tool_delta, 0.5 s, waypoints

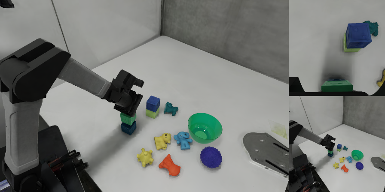R -68 603 525, 27 80 53, 87 3 -48, 45. Camera 718, 0 69 73, 100 0 0

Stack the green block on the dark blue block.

R493502501498498500455
